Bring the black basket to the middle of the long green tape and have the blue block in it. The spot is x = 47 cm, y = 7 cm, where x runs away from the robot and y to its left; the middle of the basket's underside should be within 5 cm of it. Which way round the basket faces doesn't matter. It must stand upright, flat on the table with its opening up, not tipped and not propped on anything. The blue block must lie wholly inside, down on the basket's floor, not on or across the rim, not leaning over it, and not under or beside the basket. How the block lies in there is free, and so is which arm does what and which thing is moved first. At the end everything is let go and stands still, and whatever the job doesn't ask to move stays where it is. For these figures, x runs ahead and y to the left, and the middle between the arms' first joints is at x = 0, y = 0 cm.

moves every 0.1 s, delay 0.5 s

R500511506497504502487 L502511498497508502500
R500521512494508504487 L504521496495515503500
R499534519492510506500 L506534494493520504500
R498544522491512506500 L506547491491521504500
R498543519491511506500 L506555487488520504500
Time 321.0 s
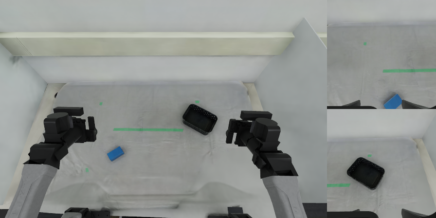C561 R580668315503565576600499497074 L421674318502570571600500497073

R498547516490511505500 L507557486488520505500
R499550516489512505500 L507557487488520505500
R498549515490511505500 L506556486488519504500
R498550515490511505500 L506557485488519504500
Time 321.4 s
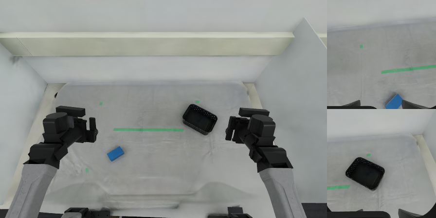C561 R579673320505567574600502492062 L422675318509569571599503485073

R498548516491512505500 L506557484488520504500
R497547515490511505500 L506555484488519504500
R497546517491511505500 L506556483488519504500
R497542521493512505500 L506556482489520504500
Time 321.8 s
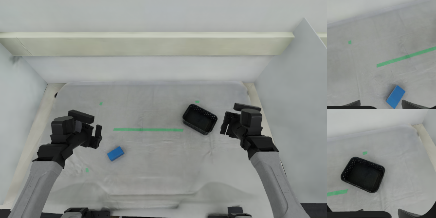C561 R579686328508573567598506481061 L425688316519575563594506465073

R497538520493511505500 L506554481489519504500
R497539518493511505500 L507553480489519504500
R497537516493510504500 L506549481490518503500
R498535514494509503500 L507545481490517503500
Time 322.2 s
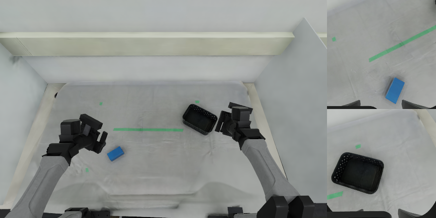C561 R578700333511580559595508471061 L426700314526580554586506450073

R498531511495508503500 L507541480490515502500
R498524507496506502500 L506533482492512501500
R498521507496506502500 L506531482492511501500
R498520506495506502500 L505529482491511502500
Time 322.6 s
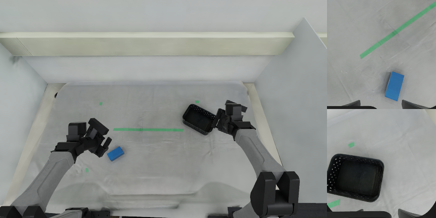C561 R578710340512584553592511462061 L427711313530584545577506436073

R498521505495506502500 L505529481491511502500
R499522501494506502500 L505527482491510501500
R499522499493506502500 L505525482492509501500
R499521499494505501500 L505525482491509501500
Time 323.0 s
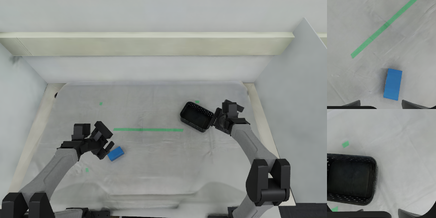C561 R577716343513586550589512456061 L428717312533586539569506428073

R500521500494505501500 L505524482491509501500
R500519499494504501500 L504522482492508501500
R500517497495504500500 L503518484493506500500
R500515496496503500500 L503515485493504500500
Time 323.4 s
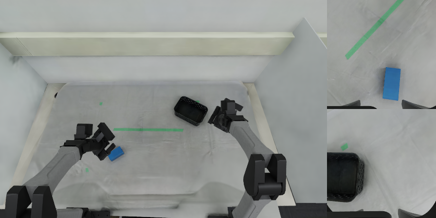C561 R577718346513587548587513453061 L429721311534587534564505423073

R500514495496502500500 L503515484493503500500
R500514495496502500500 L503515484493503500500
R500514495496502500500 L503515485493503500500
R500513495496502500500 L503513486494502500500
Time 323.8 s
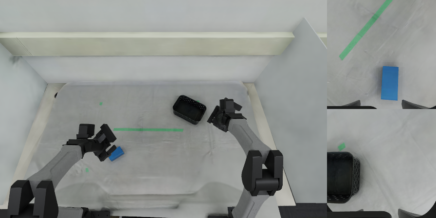C561 R577720347513588546586513450061 L429723311535588531560504420073

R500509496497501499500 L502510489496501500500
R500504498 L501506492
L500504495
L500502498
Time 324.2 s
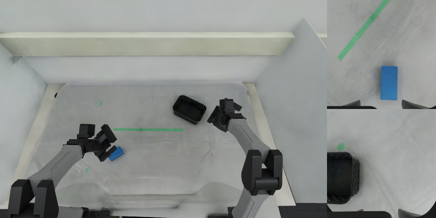C561 R577721347514588545585513449061 L429724310536589529558503419073

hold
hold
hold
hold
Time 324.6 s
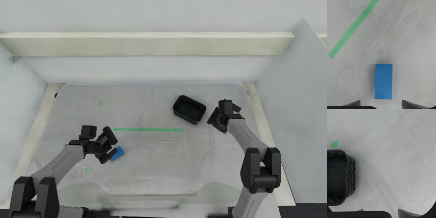C561 R577724346515589542584511447061 L430727307536590525557500418073

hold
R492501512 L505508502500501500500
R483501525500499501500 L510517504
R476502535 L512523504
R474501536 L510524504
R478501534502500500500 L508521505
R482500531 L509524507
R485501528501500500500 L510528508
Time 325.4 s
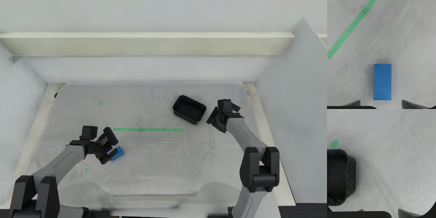C561 R575724349515590541585510448061 L432729308537590525555501417073

R492506520 L506520504498497501500
R499511515 L500510500498497501500
R504520511 L497500503500497501500
R506524511 L497498505501497501500
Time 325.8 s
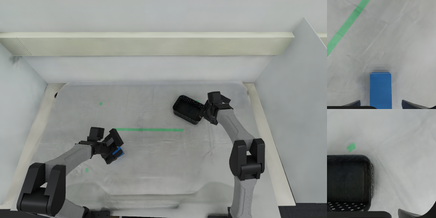C561 R565725360513590542586511450061 L436738310538589524554500416073

R508524511 L497498505501497501500
R507515508 L497498505501497501500
R506510509 L497498505501497501500
R506507511 L497498505
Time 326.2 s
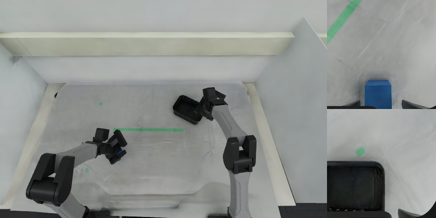C561 R563728366513590543586511451061 L438743310538590522554498416073

R507508511 L498498505
R507510508 L499498504
R508510507 L500498504
R508509507 L500498503
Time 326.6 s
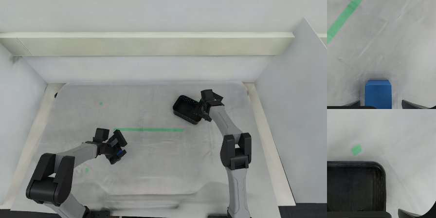C561 R563735367513590541586510450061 L438743310538590522555498416073

R509508508 L500498503
R509507507 L500498503
R509505506 L501498503
R509503505 L501498503
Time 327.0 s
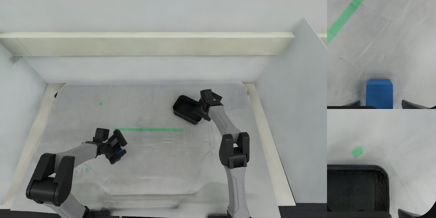C561 R562737369513590542586510451061 L438743310537590523556498417073

R509502505 L501498503
R510501504 L501498503
R510501503 L501498503
R509501503 L500499502
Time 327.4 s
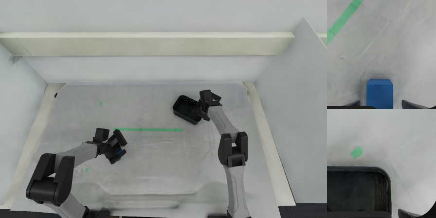C561 R562739370513590542586510451061 L437743310537590523556498417073

R508502501
R504502501
hold
R498501500
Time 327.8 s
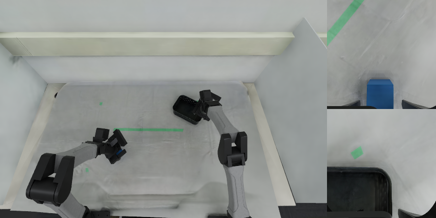C561 R562740371513590542586511451061 L438743310537590523556498417073

R497500500
R498499501
R498499500
R498499500
